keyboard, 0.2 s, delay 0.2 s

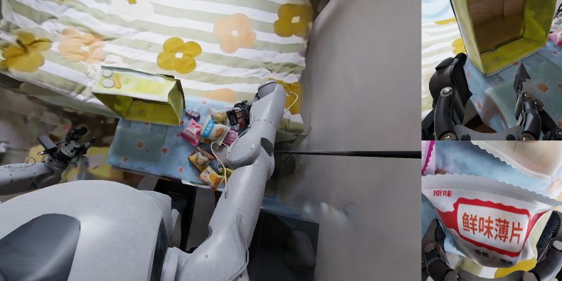R 155 845 241, -31 95 -9, -31 -1 95, 120. L -537 721 131, 69 -1 72, 72 0 -69, 55. Camera 868, 0 99 14, 100 0 0

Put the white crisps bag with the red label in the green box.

R> x11
